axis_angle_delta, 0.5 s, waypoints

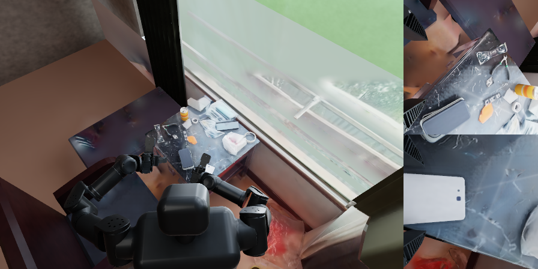R 466 -102 7, 41 -21 -89, -47 -88 -1, 92. L 526 176 157, 56 -10 -82, -18 -98 0, 87. Camera -170 -42 1420, 55 -3 -83, -7 -100 0

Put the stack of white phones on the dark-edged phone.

right position: 0.2 -0.1 0.1; rotation: 0.35 -0.70 -0.63 0.2; gripper: 5.9
left position: 0.0 0.0 0.0; gripper: 8.8
